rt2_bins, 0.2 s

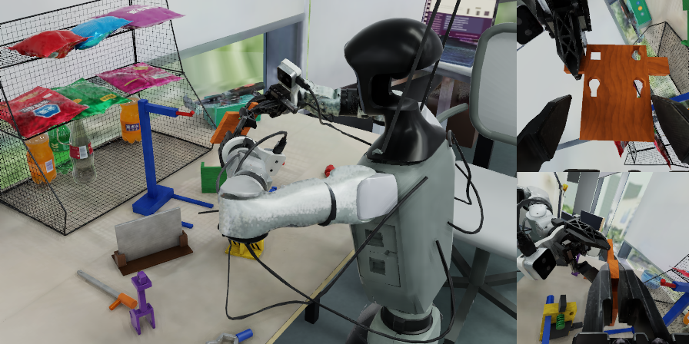R 317 -43 273, 12 99 10, 93 -15 34, 8. L 322 11 247, 67 -74 3, 37 29 -88, 80. Camera -261 819 710, 48 -73 -49, -84 -55 0

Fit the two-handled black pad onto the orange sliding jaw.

0 128 128 128 128 128 129 255 128 128 128 128 128 129 0
